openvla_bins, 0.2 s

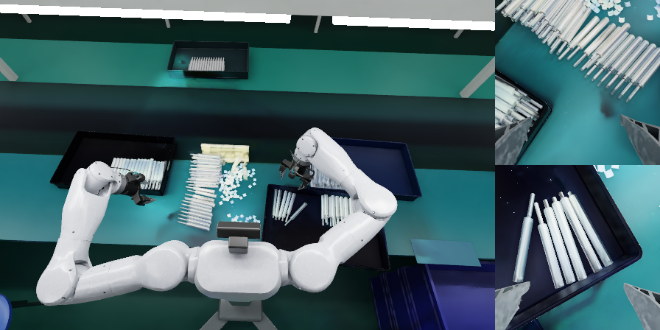R 192 80 1117, -20 67 72, -79 -54 29, 82. L -406 114 1046, 38 26 89, 50 75 -43, 83. Camera 1130, 2 -52 -85

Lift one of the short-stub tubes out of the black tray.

115 128 135 132 113 94 253 129 130 128 124 128 136 255
